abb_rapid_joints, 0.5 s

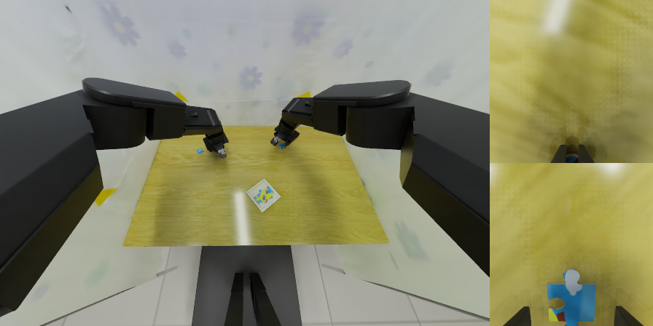R joints -68 9 112 -34 21 55 -24, 658 -178 30, 0 -1 -100, 73 68 0, 46. L joints 68 -14 -113 54 -33 -50 25, 614 149 20, 1 0 -100, -43 90 -1, 6. Torso joints 40. Base. Camera 218 25 596, 49 -1 -87, 0 -100 1
T_ROB_R: MoveAbsJ [-68.1,9.3,111.8,-34.2,20.7,54.6,-24.0], vmax, fine, tool0;
T_ROB_R: g_MoveTo 45.5;
T_ROB_L: MoveAbsJ [68.0,-14.2,-113.2,53.6,-33.4,-49.7,25.0], vmax, fine, tool0;
T_ROB_L: g_MoveTo 6.4;
Set_torso [39.5];
Set_base [0.0,0.0,0.0];

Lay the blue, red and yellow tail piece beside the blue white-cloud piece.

T_ROB_R: g_MoveTo 46.3;
T_ROB_L: MoveAbsJ [67.3,-13.8,-113.2,52.1,-33.6,-49.2,25.4], vmax, fine, tool0;
T_ROB_L: g_MoveTo 3.0;
